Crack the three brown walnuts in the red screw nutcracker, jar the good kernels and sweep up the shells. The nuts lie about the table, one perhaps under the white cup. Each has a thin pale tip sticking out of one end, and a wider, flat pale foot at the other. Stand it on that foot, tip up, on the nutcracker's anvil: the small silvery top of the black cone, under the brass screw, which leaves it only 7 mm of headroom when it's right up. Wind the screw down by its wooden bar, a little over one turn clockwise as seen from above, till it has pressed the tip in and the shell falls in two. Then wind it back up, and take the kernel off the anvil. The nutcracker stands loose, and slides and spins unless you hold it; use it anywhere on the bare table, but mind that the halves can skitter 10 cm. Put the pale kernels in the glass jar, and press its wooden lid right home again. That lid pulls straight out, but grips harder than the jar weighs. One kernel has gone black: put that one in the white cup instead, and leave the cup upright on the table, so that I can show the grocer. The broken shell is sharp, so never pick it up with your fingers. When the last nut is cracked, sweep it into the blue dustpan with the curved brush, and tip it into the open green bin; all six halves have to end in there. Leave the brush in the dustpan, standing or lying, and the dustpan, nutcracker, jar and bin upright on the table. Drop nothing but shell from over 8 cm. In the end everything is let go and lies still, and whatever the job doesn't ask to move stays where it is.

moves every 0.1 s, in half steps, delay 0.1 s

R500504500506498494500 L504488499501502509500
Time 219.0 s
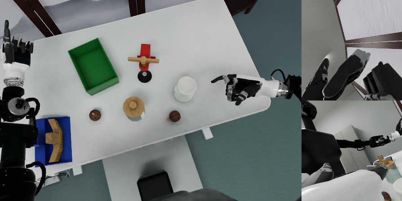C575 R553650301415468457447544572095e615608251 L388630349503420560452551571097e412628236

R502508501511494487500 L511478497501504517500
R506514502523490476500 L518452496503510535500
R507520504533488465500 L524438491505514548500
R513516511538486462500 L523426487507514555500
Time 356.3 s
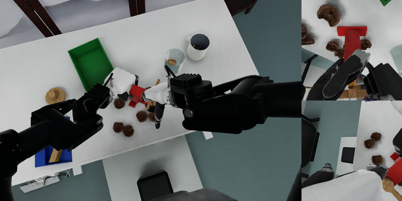C575 R495654286472581448463541583090e562556269 L479678311546587483539498592037e424588248

L506502496
L506502496
L506502496
L506502496
L506502496
L506502496
L506502496
L506502496
L506502496
L506502496
R514486503501502503496 L506502496
R528472505503504505500 L506502496
R554444510505508510482 L506502496
R576422513506510515484 L506502496
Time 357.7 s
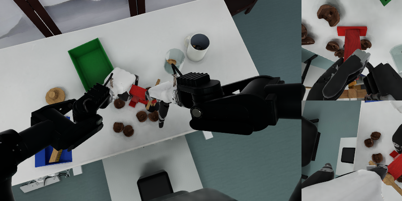C575 R501649286469580450464539585081e571554265 L479678311546587483539498592037e424588248

R568436523509514522482 L506502496
R552462526510516527488 L506502496
R529524527509520530491 L506502496
R508570532512522534495 L506502496
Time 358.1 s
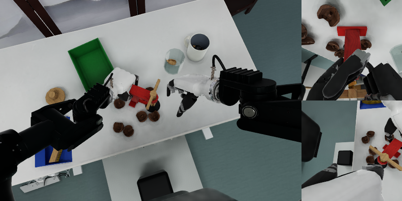C575 R511642291453578459467528590061e587556260 L479678311546587483539498592037e424588248

R502616524507522530495 L506502496
R495636521505524529500 L506502496
R496652518503524528500 L506502496
R493654515503522528500 L506502496
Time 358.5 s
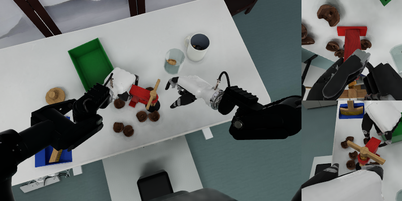C575 R507662301427565478476507597055e589578271 L479678311546587483539498592037e424588248

R511656523501528528495e583766460 L506502496
R522664529503532528495e565760427 L506502496
R531650521499530521500e541710421 L506502496
R535632508497526514500e523658425 L506502496
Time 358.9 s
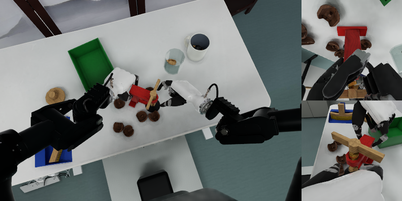C575 R504676306416553487484499599050e596606272 L479678311546587483539498592037e424588248

R530594485492516504500e510586453 L506502496
R513542479492504499500 L506502496
R499504496 L506502496
L506502496
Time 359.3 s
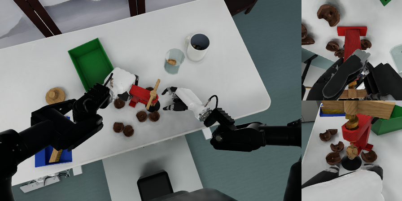C575 R508690306414550493493500600050e598624264 L479678311546587483539498592037e424588248

L506502496
L506502496
L506502496
L506502496
L506502496
L506502496
L506502496
L506502496
L506502496
R477498499 L506502496
R453498497 L506502496
R444496496 L506502496
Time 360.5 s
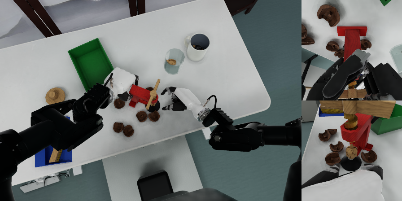C575 R504690306414551493493501600050e596625264 L479678311546587483539498592037e424588248

R453496495e477532494 L506502496
R469498498e490530486 L506502496
R484510490 L506502496
R494506494 L506502496
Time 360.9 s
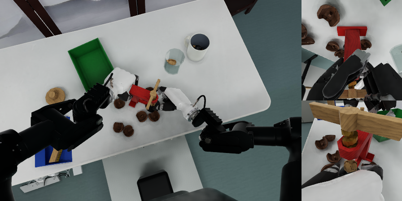C575 R498690305414550493493501600050e593630264 L479678311546587483539498592037e424588248

R496500499 L506502496
R498500499500500500462 L506502496
R498498499500500500462 L506502496
R498498499500500500488 L506502496
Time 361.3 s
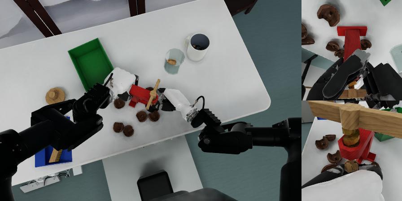C575 R497690305414550493493501600026e592630264 L479678311546587483539498592037e424588248

R498498499500500500488 L503502497
R498498499500500500488 L506502496
L506502496
L505502497
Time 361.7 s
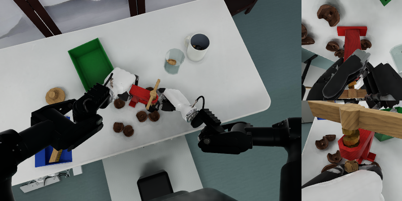C575 R497690305414550493493501600026e592630264 L479678311546587483539498592037e424588248

L506502496
L504502495
L504502495
L506502496
L505502497
L503502497
L503502497
L503502497
L503502497
L503502497
L503502497
R502494501 L503502497
R502488501 L503502497
R530490504 L503502497
R557494506e551498460 L503502497
R570490517502502494490e556490458 L503502497
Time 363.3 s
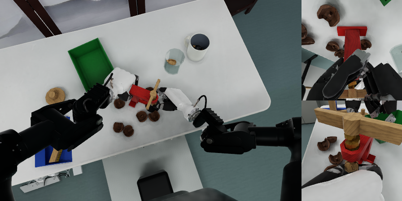C575 R501686307413549493492499600026e596627263 L479678311546587483539498592037e424588248

R571494513500502487490 L503502497
R549452548508498477490 L503502497
R531418578515496467490 L503502497
R519402595520494465490e497432539 L503502497
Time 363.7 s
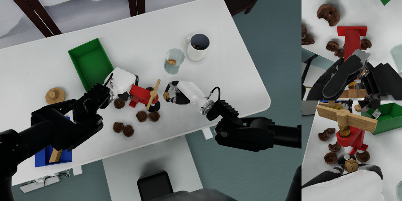C575 R511679314422563494491498600026e602620262 L480678311546587482539498592037e424588248

R519408595521492463490e487438538 L503502497
R521444602520492458490 L503502497
R521470613523494455490 L503502497
R515496600520494460490 L503502497
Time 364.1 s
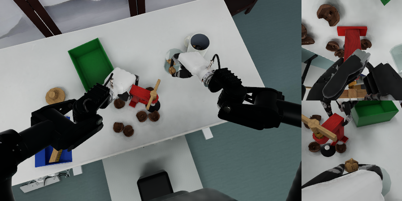C575 R516668331442581500484489598026e599611269 L480678311546587482539498592037e424588248

R511508586516494465490 L503502497
R506512557510496476490 L503502497
R499504535506496487490 L503502497
R499504515503498492490 L503502497
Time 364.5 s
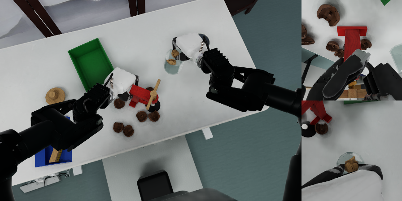C575 R518670347462592507477483596026e590609275 L480678311546587482539498592037e424588248

R501502504 L503502497
L503502497
L503502497
L503502497
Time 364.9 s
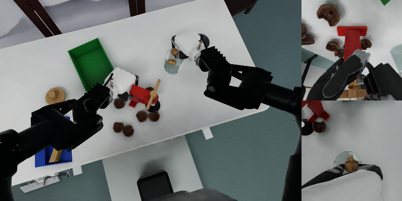C575 R518670348463593507477483596026e589609276 L480678311546587482539498592037e424588248

L503502497
L503502497
L503502497
L503502497
L503502497
L503502497
L503502497
L503502497
R502522501 L503502497
R502544501 L503502497
R499556496 L503502497
R497552497 L503502497
R497532497499500502514 L503502497
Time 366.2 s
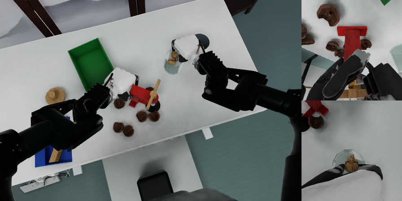C575 R518678348463593508477483596026e587612276 L480678311546587482539498592037e424588248

R497512497499500502514 L503502497
R499502497499500502510 L503502497
L503502497
L503502497
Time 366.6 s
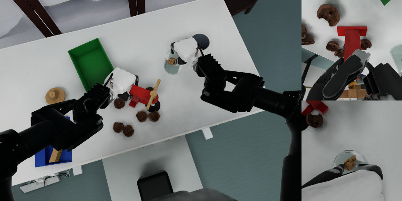C575 R518680348463593507477483596029e587614276 L480678311546587482539498592037e424588248

L503502497
L503502497
L503502497
L503502497
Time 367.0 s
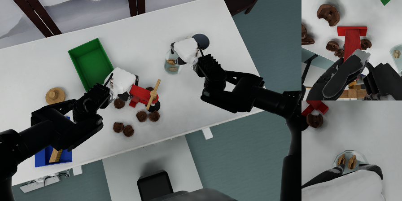C575 R518681348463593507477483596029e587614276 L480678311546587482539498592037e424588248

L503502497
L503502497
L503502497
L503502497
L503502497
L503502497
L503502497
L503502497
L503502497
L503502497
R500480500 L503474497
R500462500 L503448497
R508450488495496509500 L503426505
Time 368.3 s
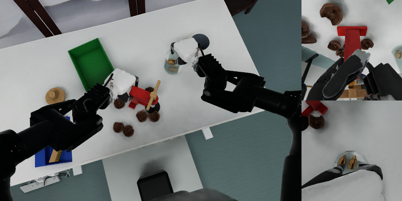C575 R518677347462592507477483596029e590612274 L479676308544587478540503592037e423586247

R515450469489494520500 L502410520508498496490
R533466446482494534506 L456420519508482496490
R544486426475492544506 L411430519507466498490
R557500418470492545507 L382434524507458498490
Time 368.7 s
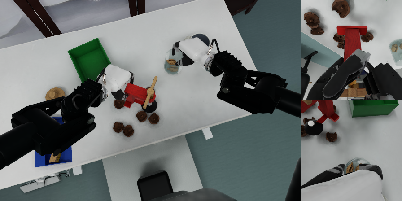C575 R520668336439579492473490596031e600608268 L470664309547587485528502596037e418577242

R555500417470492545506 L382434524507458498490
R549502428474492540506 L379436523507456498490
R542504436476494534505 L379434521507456498490
R531506458484496522505 L381438521507458498490
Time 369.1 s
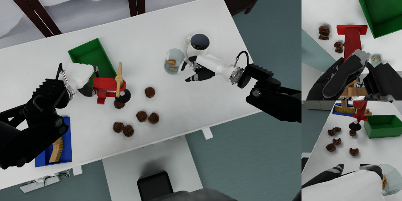C575 R527666320419552473468498595035e611607258 L445655311549587500497502600037e408572233

R522508473490498511500 L381440521509458499490e465486454
R510504489494500504500 L381456521509456499490
R505504497 L380470523509456499490
L379494521506458500490
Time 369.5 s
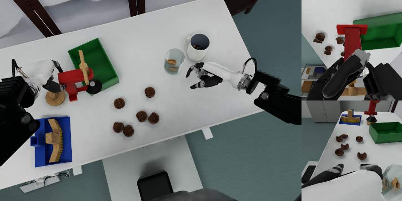C575 R530667317417547471467501594036e613606255 L423650312546588514470501595037e402570226

L379512521506458500490
L380528517506456500490
L382534517506456500490e503526522
L382540517504458499490e509530528
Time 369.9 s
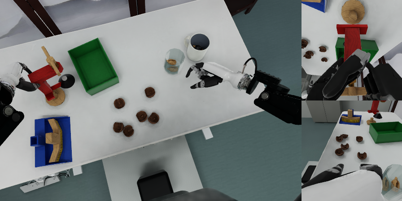C575 R530667317417547471467501594036e613606255 L394658314538588530438500578037e400576228

L387536523506460502490
L385536523506460502490
L380542517504460501490
L413536513504470501490
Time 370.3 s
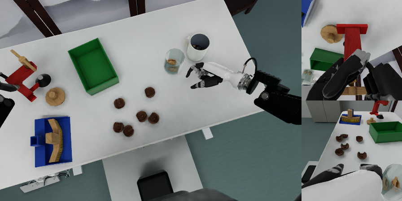C575 R530667317417547471467501594036e613606255 L370668316527588540418500557037e402586234

L446534511504480501490
L479528512504492499490
L492524510506498502490e514520515
L499520510e515514513
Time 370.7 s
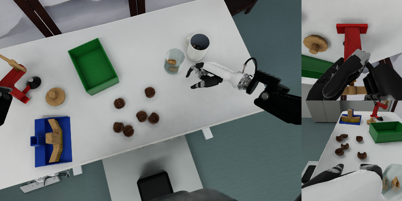C575 R530667317417547471467501594036e613606255 L363675316524588542413500550037e403595237

L501520509
L504514508502502501533
L504506506500500500533
L505500504501500498520
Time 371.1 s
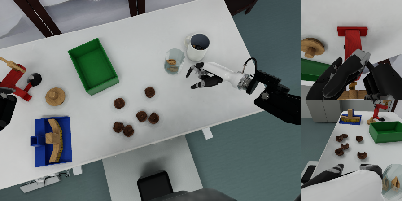C575 R530667317417547471467501594036e613606255 L363679317523587543413498550050e405598239

L500492506504500499505
L498492506
L498492506
L499494504
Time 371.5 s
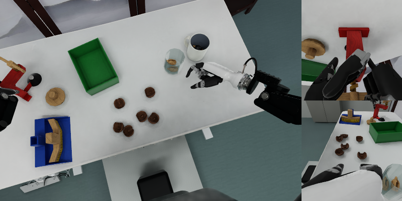C575 R530667317417547471467501594036e613606255 L363679317523587543413498550060e405598239

L499494504
L499496502
hold
hold
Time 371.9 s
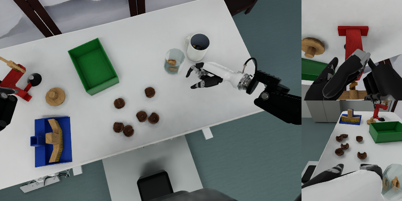C575 R530667317417547471467501594036e613606255 L363679317523587544413498550060e405597238

hold
L496484492
L492468485
L496450463501510498500
L506444443504520493500
L523450419509534486496
